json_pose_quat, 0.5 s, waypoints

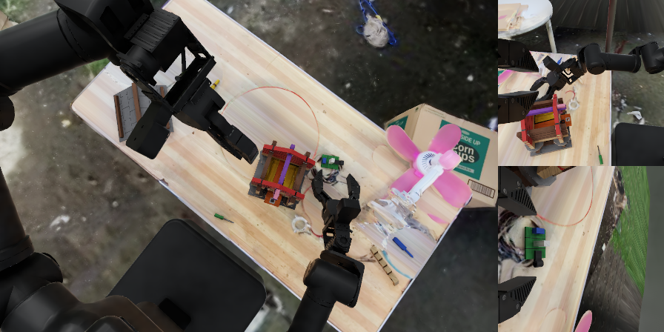R 624 -134 45, 74 45 -49, 50 -87 -4, 86. L 435 72 435, 5 -65 -76, -8 76 -65, 28. Camera 342 -12 985, 14 11 -98, 62 -78 0
{"right": {"position": [0.624, -0.134, 0.045], "rotation": [0.146, -0.838, -0.213, -0.481], "gripper": 0.086}, "left": {"position": [0.435, 0.072, 0.435], "rotation": [0.010, -0.049, 0.937, -0.345], "gripper": 0.028}}

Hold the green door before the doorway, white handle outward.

{"right": {"position": [0.667, -0.110, 0.015], "rotation": [0.141, -0.845, -0.219, -0.467], "gripper": 0.087}, "left": {"position": [0.435, 0.072, 0.434], "rotation": [0.010, -0.049, 0.938, -0.344]}}
